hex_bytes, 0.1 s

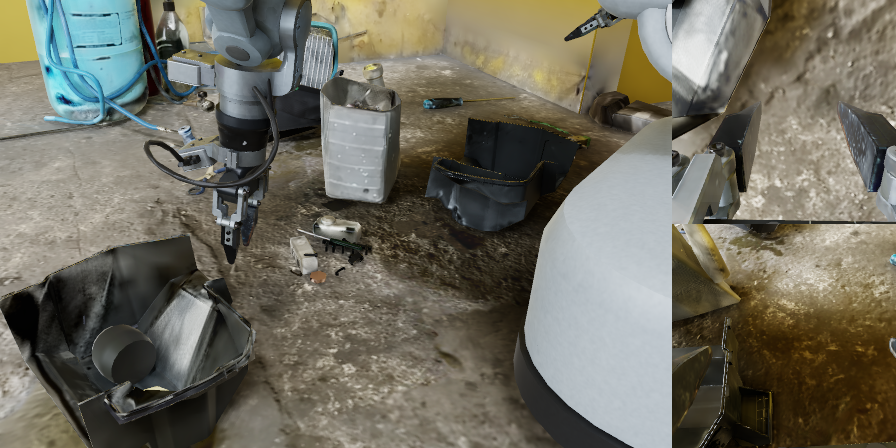R 449 241 1178, -69 60 40, 51 2 86, 101. L -124 404 665, -12 99 2, 27 1 96, 46. Camera 527, 0 48 87, 100 0 0

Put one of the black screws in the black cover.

8008008008008008000007C28B78207F982A7DD89D
